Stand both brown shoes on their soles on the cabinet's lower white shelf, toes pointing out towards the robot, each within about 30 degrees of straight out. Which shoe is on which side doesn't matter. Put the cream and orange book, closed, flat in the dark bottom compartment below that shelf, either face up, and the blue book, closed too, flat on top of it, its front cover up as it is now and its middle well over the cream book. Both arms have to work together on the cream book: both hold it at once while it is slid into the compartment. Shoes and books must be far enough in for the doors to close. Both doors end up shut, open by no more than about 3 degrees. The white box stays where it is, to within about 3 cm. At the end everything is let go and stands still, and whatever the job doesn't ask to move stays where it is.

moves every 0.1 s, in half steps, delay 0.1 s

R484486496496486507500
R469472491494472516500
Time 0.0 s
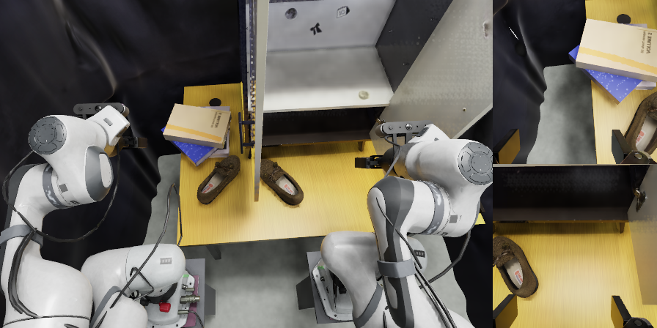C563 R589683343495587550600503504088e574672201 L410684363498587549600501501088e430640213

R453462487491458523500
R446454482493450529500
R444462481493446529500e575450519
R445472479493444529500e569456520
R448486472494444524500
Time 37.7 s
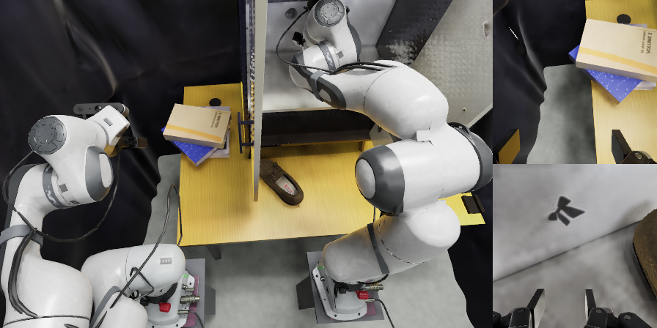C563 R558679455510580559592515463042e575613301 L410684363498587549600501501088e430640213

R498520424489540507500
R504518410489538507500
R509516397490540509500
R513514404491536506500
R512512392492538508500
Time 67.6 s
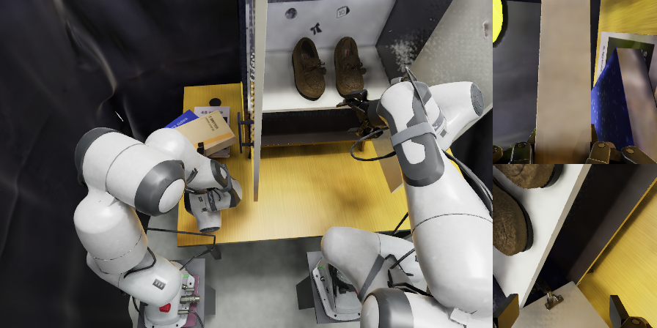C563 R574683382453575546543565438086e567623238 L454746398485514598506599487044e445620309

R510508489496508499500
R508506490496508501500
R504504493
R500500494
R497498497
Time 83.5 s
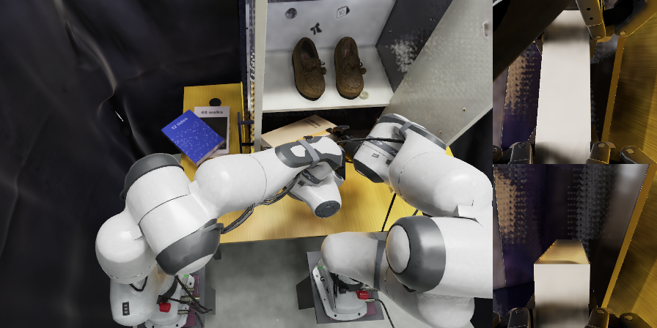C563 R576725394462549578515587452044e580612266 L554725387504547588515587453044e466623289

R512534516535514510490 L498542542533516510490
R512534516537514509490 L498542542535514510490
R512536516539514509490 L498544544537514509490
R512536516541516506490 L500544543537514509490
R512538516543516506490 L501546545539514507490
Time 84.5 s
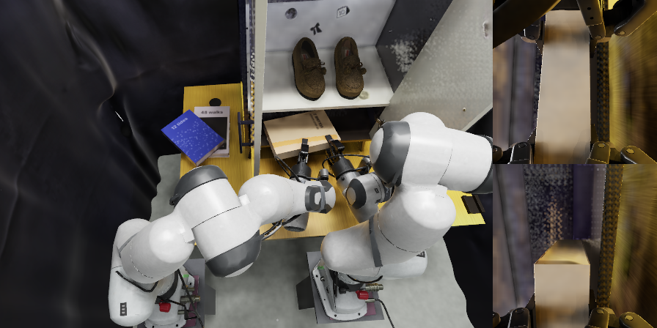C563 R578741399478509597500600491044e585616310 L556741396523509597501600491044e485638289

R508508508513502501518 L499510529513500501517
R506500507506502500518 L496502526506498500517
R503498503502500501518 L496498524504498501517
R501492504504500501512 L491502521502496501511
R499482504505498503500 L484512518
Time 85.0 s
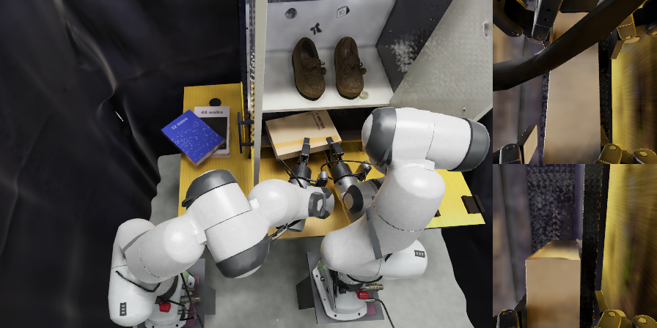C563 R580745400481504598501600496061e586623322 L558741398525501597502600498060e489642289

R499480504505498503500 L483516515
R499482502 L484518512
R500482502 L487518507
R498484500 L493518504
R498484500 L498514499
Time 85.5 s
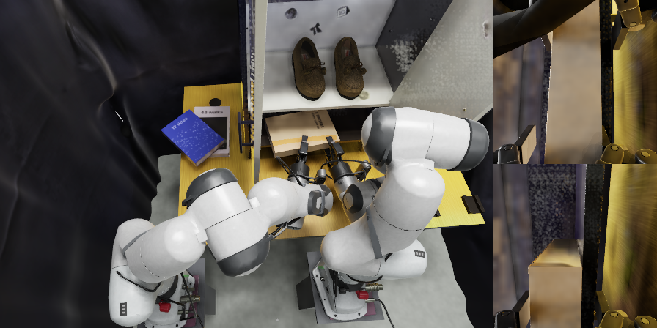C563 R580745400481503598501600497062e586623323 L556742400524501597501600499061e489643290

R498486500 L501510496
R498490500 L500510494
R500492500 L500510494
R500494498 L500510494
R501496498 L502510468499512502500
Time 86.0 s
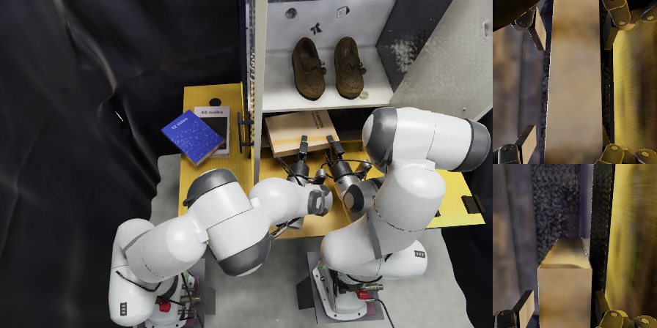C563 R579743401480502598500600498062e587623322 L556742401523501597501600499061e489643290

L504510443498522500500
R501500496 L503508419498528500500
R501502496 L496504402498530499500
R501502496 L490490418498522499500
R499502496 L486480442495514497500
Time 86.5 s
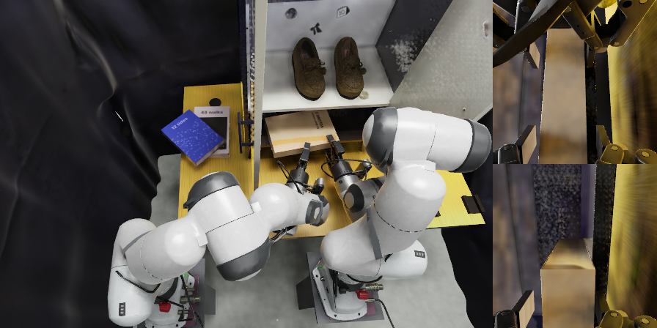C563 R579743401480501598500600498062e587622322 L558745393534501594499600500061e489642288

L483458465487508497500
Re514500497 L483442480477504498500
Re516500496 L482432492469500499500
L480426501466496502500
L476444518472492503500
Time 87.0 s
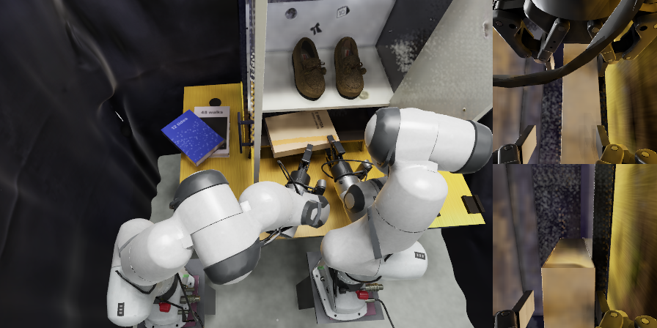C563 R580742400480501598498600498062e588622321 L560738389537507593499600493061e483636286

R496504501 L469466534480490501500
R494504501 L472492544488488501500
R496502501 L478508551492488502500
R500502494493500498500 L482512560494486501500e510516531
R502502485487502497500 L484516570494484501500e515522535
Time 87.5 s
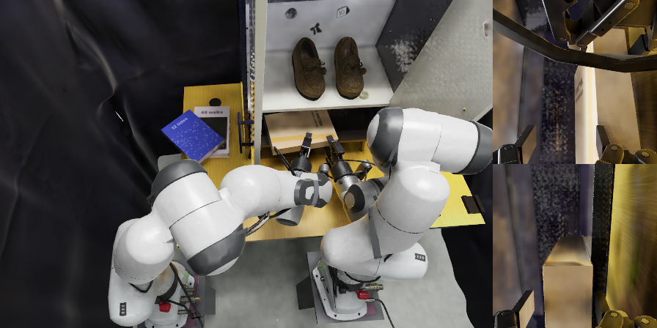C563 R579743400480502598500600497062e588621319 L557731395532514594500599485061e476630289

R501470496481502499500 L487518571494486501500
R502434508480502501500 L490522566494486501500
R500406518480502503500 L491524556494488501500
R500408516487504505500 L493526539494492501500
R497428528494506508500 L494526534494494501500
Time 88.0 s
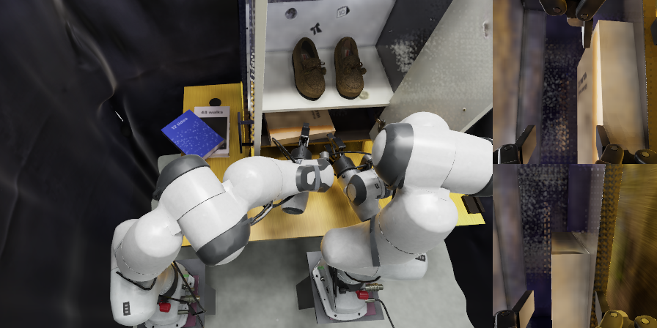C563 R580740401479516596505599484062e585615305 L556730406524514596502599485061e478632293

R492460535498506509500 L494524532494494501500
R490488542499504511500 L492522535494494501500
R491506546499504511500 L492522533494494501500
R494510549498504509500 L491522531494494501500
R494516549496504509500 L490522527494494501500
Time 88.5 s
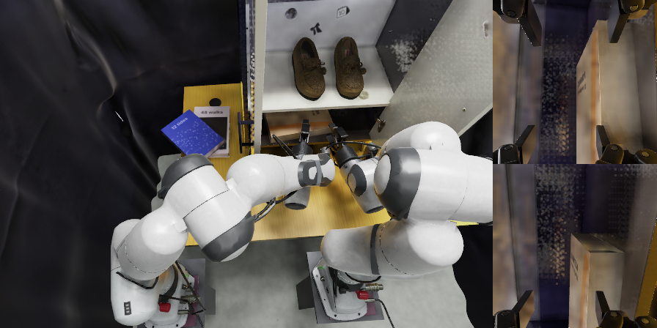C563 R580731405480516597505599484062e581611293 L556730410522514597502599485061e480634295

R495518545496502509500 L491522523494494501500
R494518543496502509500 L492522516494496501500
R494518541496504509500 L491522515494498501500
R494518541496504509500 L490522511494498501500
R493518539496504509500 L490522511494498501500
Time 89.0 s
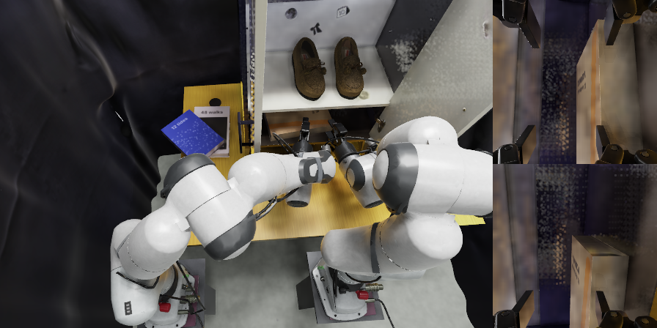C563 R580730409480516597505599484062e581612295 L556730412520514597502599485061e481635296

R494518534496502509500 L490522511494498501500
R495518528496502509500 L490522511494498501500
R494518524496502509500 L490522509494498501500
R493516520496502509500 L491522506
R493516520496502509500 L491522504
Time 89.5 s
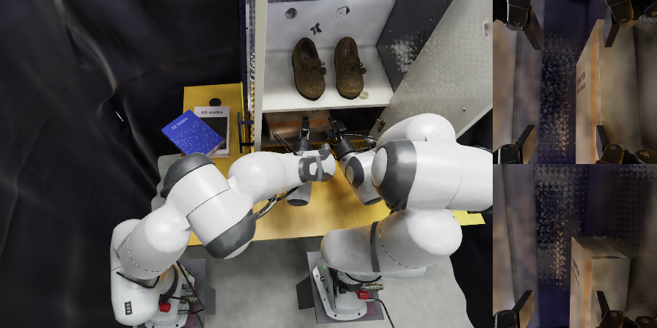C563 R580731411480517597505599484062e582612297 L556730413520515597502599484061e481636296

R493516520496502509500 L492522502
R494514518498502507500 L492522502
R497512513499502504500 L492522502
R502508508 L492522502
R505502503 L492522502
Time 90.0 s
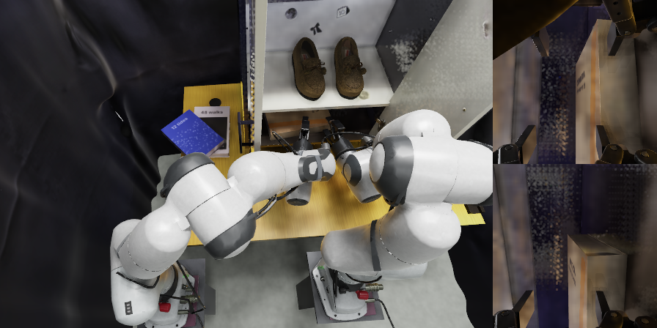C563 R578733414479518596501598482062e582613300 L556730413520515597502599484061e481636296

R506496499 L492522502
R503492497 L492522502
R503492497 L492522502
R499492496 L492522502
R499492496 L492522502
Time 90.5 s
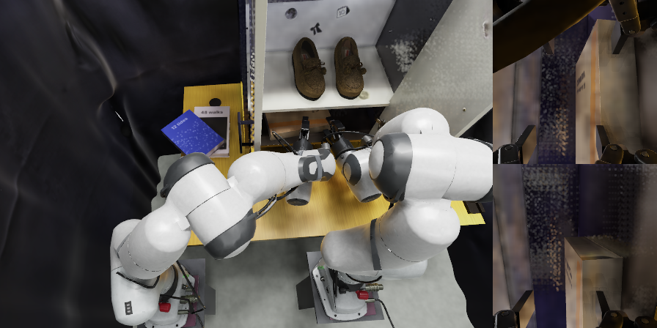C563 R579734414480518596501598482062e582613302 L556730413520515597502599484061e481636296

R497492497 L492522502
R499494496 L492522502
R499496494 L492522502
R499496494 L492522502
R499498494 L492522502
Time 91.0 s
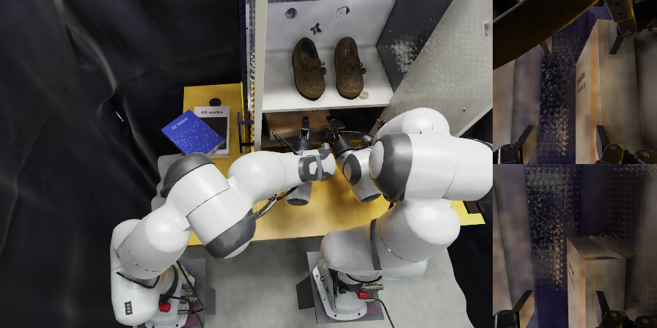C563 R579733414480517597501598483062e582613302 L556730413520515597502599484061e481636296

R499498494 L492522502
R499498494 L492522502
R499496496 L492522502
R500496498 L492522502
L492522502
L492522502
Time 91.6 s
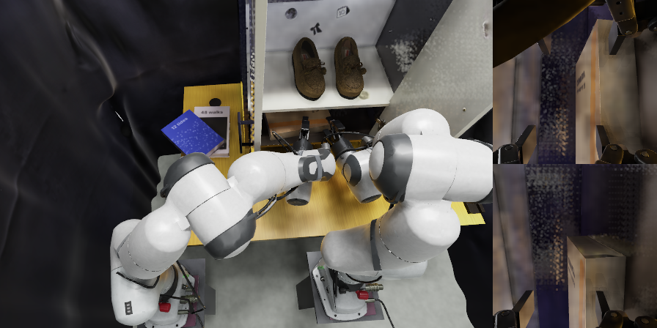C563 R579733414480517597501599483062e582613301 L556730413520515597502599484061e481636296

L492522502
L492522502
L492522502
R502498475 L492512477
R502492450 L494504450
R518480450485498498500 L495500421
R535466460474496496500 L496492394
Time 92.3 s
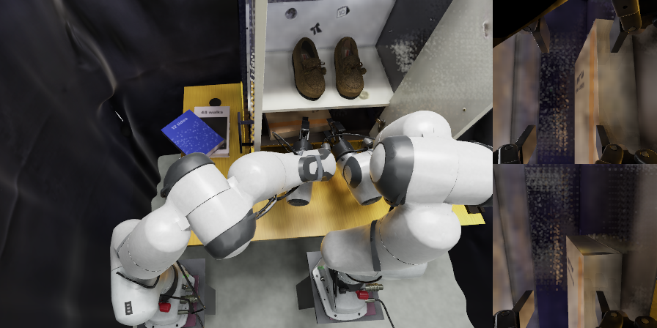C563 R579733411480518596501598482062e581613298 L556731412519516597502599483061e480635296

R540460478472496497500 L497478398
R548440476466498494500 L494476401491498488500
R552434469457500492500 L489484408478496477500
R543424458456502488500 L480488410472494470500
R532408453460504487500 L475492407469494466500
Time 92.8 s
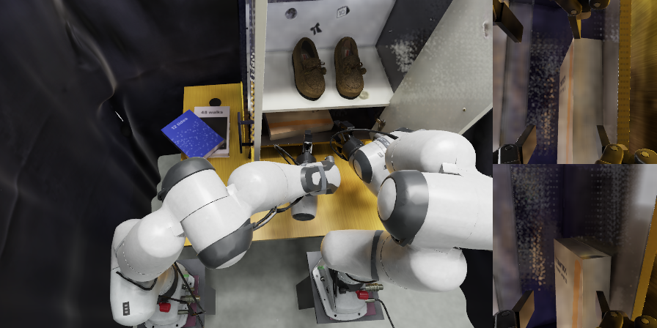C563 R585728404479538590505592462062e580611279 L558735399518523596506597476061e479633292

R516414455468504487500 L472490414472494470500
R498410466479502489500 L471490410472496470500
R485406475487498489500 L469490409472496470500
R479406481491496490500 L469492407472496470500
R473406499497490495500 L465492401472496470500
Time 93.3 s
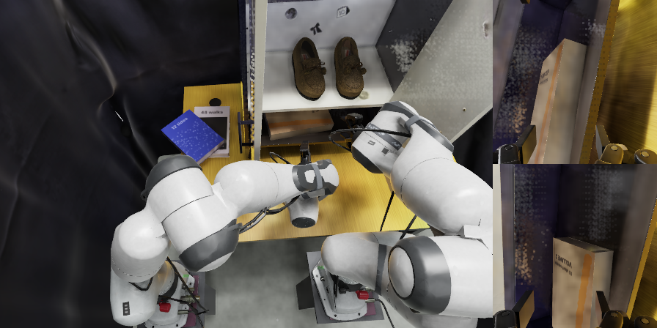C563 R586713397481554582513584447062e580614257 L556737387519536591523589460061e473627290

R468408512504486499500e573528445 L462492398474498469500
R469410524507484504500 L459492395474498469500
R482438519507490502500 L464488414480498476500
R483442513499488502500 L463490408480498476500
R477438508490484500500 L460494399477498473500
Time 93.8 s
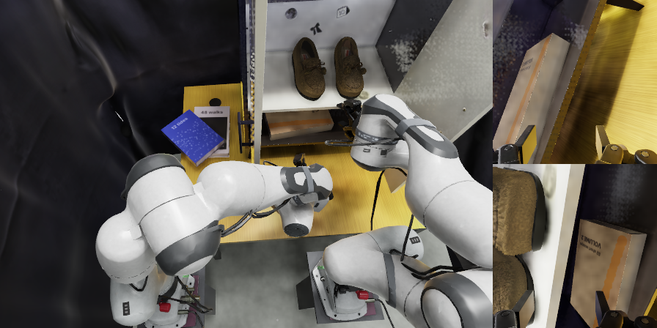C563 R579698399473553581519585451062e589618247 L553739375524547585536577447061e465622288

R470432503485480499500e441512463 L460500388476498471500
R478442479477486498500e406520445 L458504381476498471500
R495456456471496493500 L457506379476500471500
R508464442468502487500 L459508376476500469500
R511474452475504490500 L465500401484502475500
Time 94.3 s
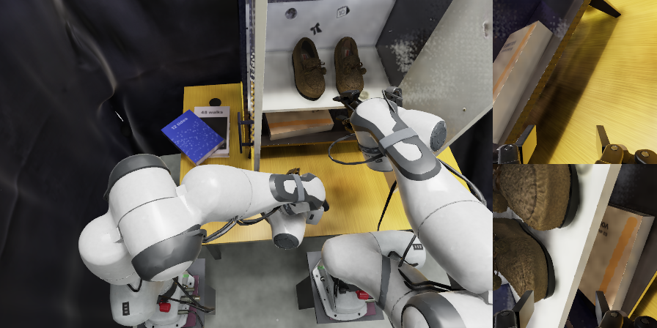C563 R574689396465561571526579445062e581622239 L549743359529556578548562438061e458618286

R521474443476504487500 L463502402484502475500
R529474435476504487500 L465506400482502476500
R537472425474504486500 L462512390477502473500
R533472440481504488500 L466506405482502478500
R543470442481504488500 L464504406480502478500
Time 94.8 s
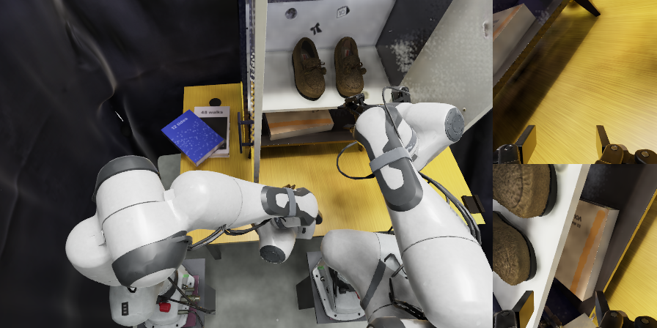C563 R577685384469572561532569435062e568629229 L545748345535561571556547432061e454616284

R553472439478502487500 L460506405478500477500
R566472434476502487500 L456508398473500476500
R558474453481504490500 L463502417481502480500
R543478473488506495500e468498512 L451504419477500481500
R526484489491506496500 L440508418470498481500
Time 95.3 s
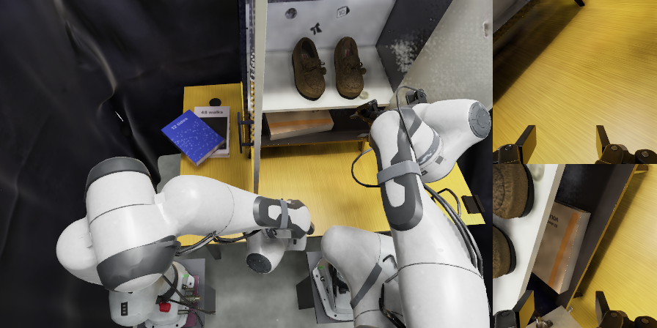C563 R584682373472579554537561430062e561635225 L540752332540567562561531427061e450614283

R518488498493504496500 L435508421468498481500
R517490502493504496500 L419510432468496485500
R515490502493504496500 L407512441466494488500
R515490502495504495500 L401512448467494490500
R514490505495504495500 L394512463468494494500
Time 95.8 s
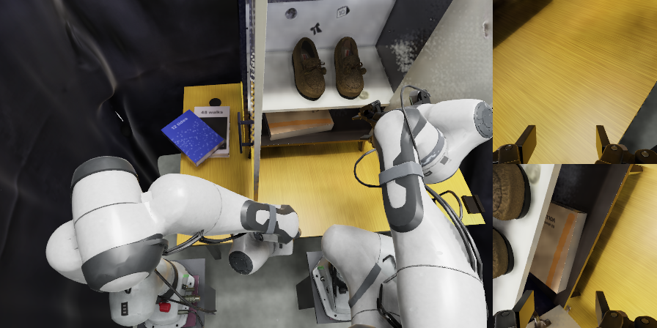C563 R585682372473580553537560429062e559635225 L530757322543575550565513425061e444613283

R510494506495504497500 L390510472470494495500
R506498507 L388510480470494497500
R503502505 L411504481479494497500
R501502504 L414502486483494498500
L414500493484496500500
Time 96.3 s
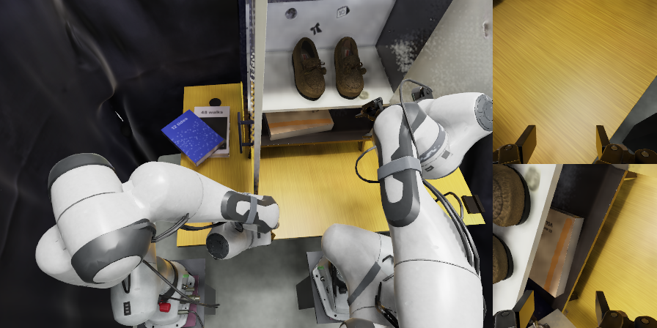C563 R587680372475582552537557427062e558634227 L513761323539583539569502427061e438612285

L405502499484496502500
L421500497486496501500
L423496505488496501500
L424494509490496502500
L418494516491496504500
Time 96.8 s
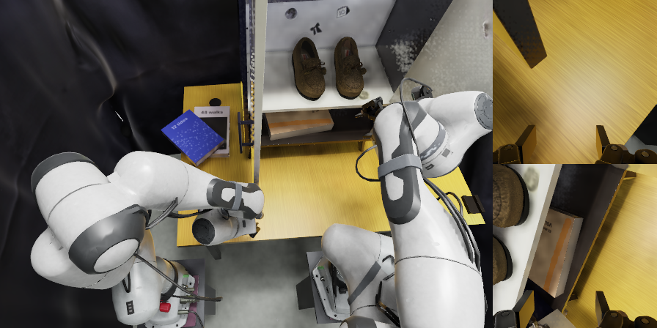C563 R587681373475582551537557426062e558633227 L500763328534588534572499431061e433612287

L432492509494498501500
L434488514497498503500
Re490504500 L434486518497498503500
Re490504500 L430486526497496505500
L444486516
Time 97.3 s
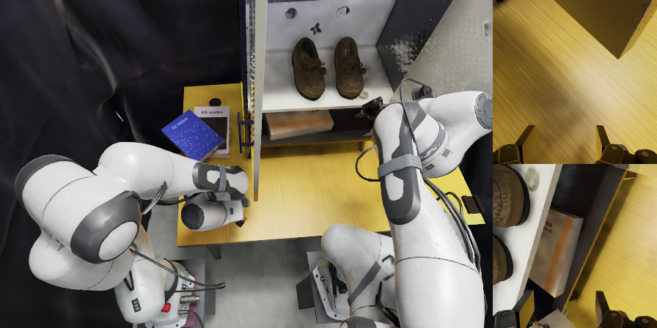C563 R587680373475582552537557427062e558633227 L486763337527590534575502434061e430612288

L448484521499494502507
L453482526501494504507
L449482535501492504505
L461482526501494504500
L460482531501494504500
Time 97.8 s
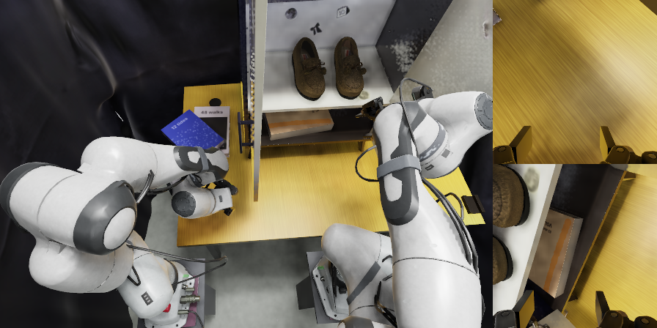C563 R587680372476582552536557426062e557634227 L474762347520591536580506440068e427611288

L461482534501494504500
L455480544503492505500
L466484531503494503500
L465486533501492504506
R501504498 L466484537501492504506
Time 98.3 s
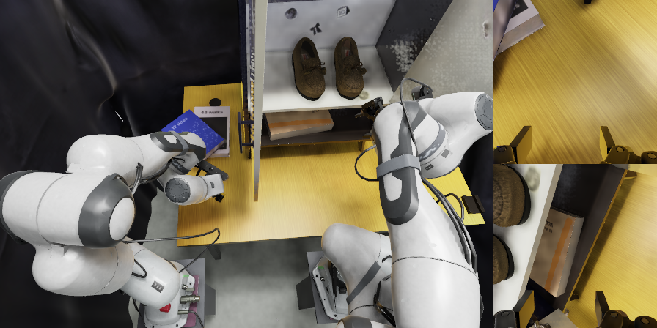C563 R587680372475582552536557427062e557634227 L464759359514591539584510446068e425611287

L462484547501490504505
L469488532501492504500
L470490536501492504500
L473488540500490502500
Re491500504 L471488550501488504500
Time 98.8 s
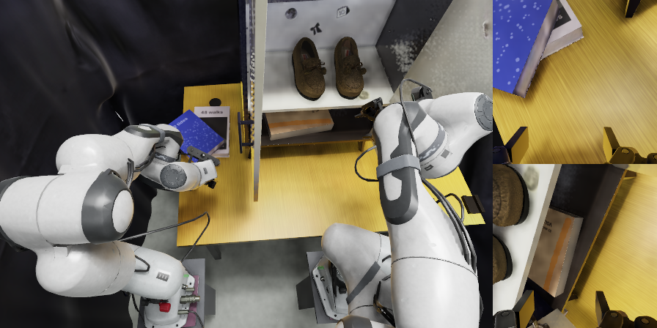C563 R587681372475582552537557427062e556634227 L456755370508590542588513455074e424611287

Re491500504 L477492539501492504500
L475492541501490504507
L476492545501488504507
L473490556499484504506
L478494543499488504500
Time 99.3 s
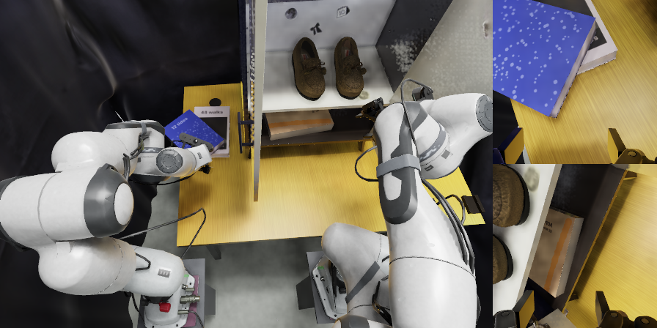C563 R587681372475582552537558427062e555634227 L450751383504589545592514464081e424612289

L473494542497488503500
L469492543497486503500
L464488552497484503500
L476492537497488503500
L476488535494486501506
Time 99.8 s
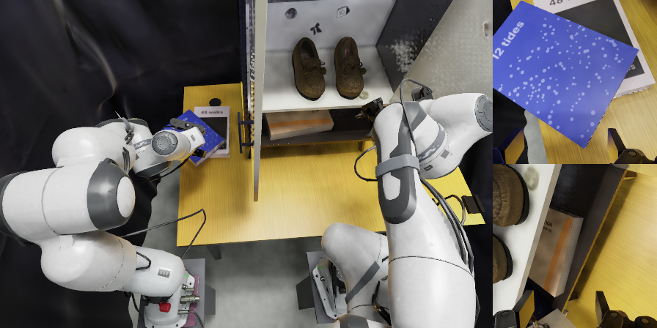C563 R587681372475582552537558427062e555634228 L442747397500589546596513475081e424612291

L473486533492484502506
L466480539492482500505
L477486524492488502500
L474480521491488498500
L471474517488488495500
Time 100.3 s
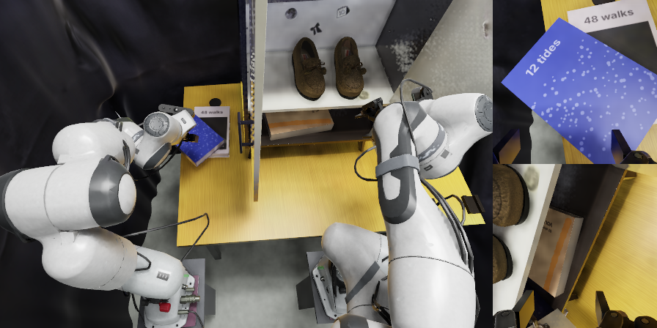C563 R587681372475582552537558427062e555634228 L433741408496589546598512486087e424612293

L466466519486486493500
Re491498506 L475472508486490495500
Re491498506 L487468499488492493500
L498468490488496493500
L502470483487498491500
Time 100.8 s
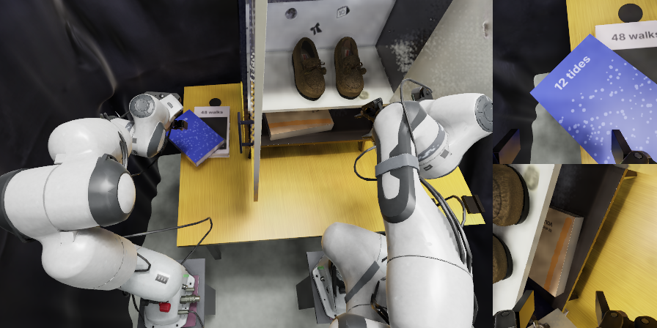C563 R587681372475582552537558427062e554634228 L423734416495590543600508495087e424612293

L507472478487498491500
L512476474487500491500
L516482471490500492500
L519486470490502492500
L521488470490502492500
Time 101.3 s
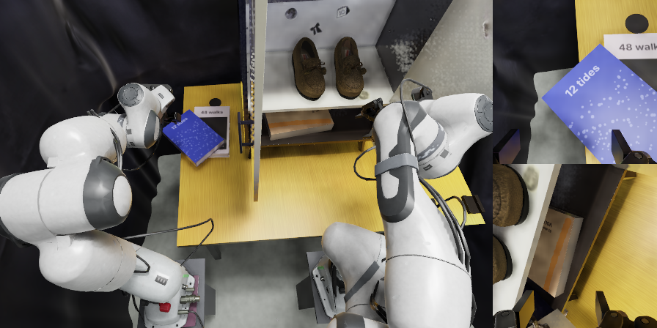C563 R587681372475582552537557427062e554634228 L419729418497591542600504499087e423612291

L521490470488502493500
L522488472488502493500
L524492471490502492500
L527498469490504494500
L531502466490504494500
